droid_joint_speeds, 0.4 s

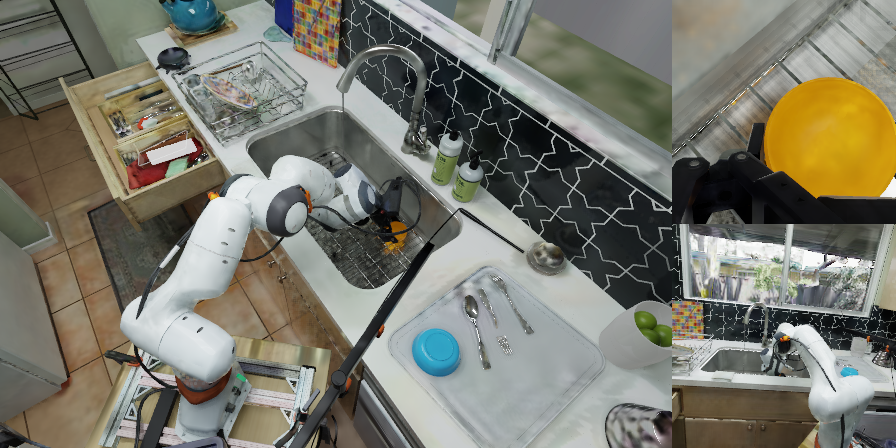R joints -18 58 -16 -87 -41 152 -78, 600 -452 40, -3 -60 -80, -100 4 1, 80. Camera -243 -364 1238, 58 9 -81, 16 -99 0

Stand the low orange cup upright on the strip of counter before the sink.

[0.01, 0.00, -0.01, 0.00, 0.02, 0.00, -0.01, 0.12]
